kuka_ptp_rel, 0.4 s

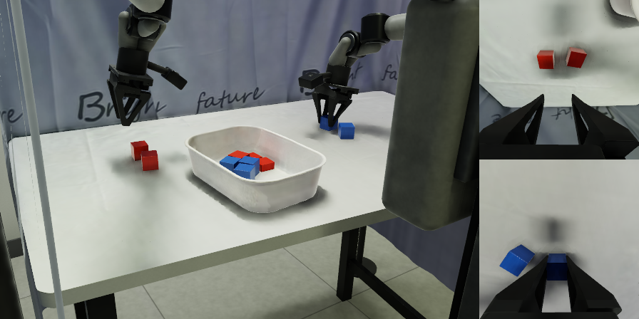R joints -24 48 -34 -99 -23 15 -76, 466 -205 25, -4 24 -97, 99 13 -1, 29. L joints -56 45 -63 -86 -27 27 -76, 511 281 102, 3 24 -97, -99 11 0, 47. Camera -378 548 390, 79 -47 -39, -51 -86 0

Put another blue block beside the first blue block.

R: PTP_REL {A1 -0.17, A2 -0.15, A3 0.08, A4 0.19, A5 0.18, A6 -0.01, A7 -0.44}
R: GRIP(48.5)
L: GRIP(48.0)
